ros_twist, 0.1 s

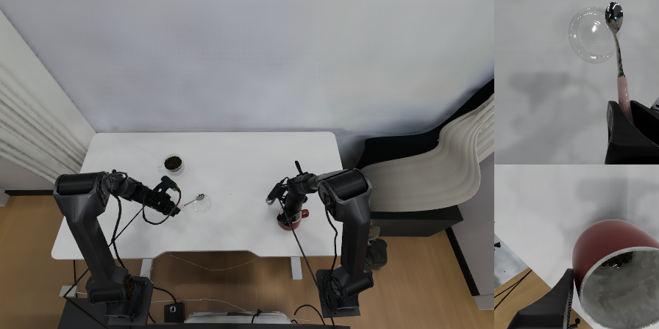R 267 -212 96, -7 -2 -100, 79 -61 -4, 89. L 296 224 100, 2 -46 -89, -66 -67 33, 11. Camera -88 -26 1059, 52 -2 -86, -3 -100 1

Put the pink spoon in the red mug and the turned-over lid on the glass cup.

right_twist: {linear: {x: -0.050, y: -0.019, z: -0.047}, angular: {x: -0.01, y: 0.02, z: 0.00}}
right_gripper: {position: 0.079}
left_twist: {linear: {x: 0.004, y: 0.003, z: 0.030}, angular: {x: 0.02, y: 0.02, z: -0.02}}
left_gripper: {position: 0.000}
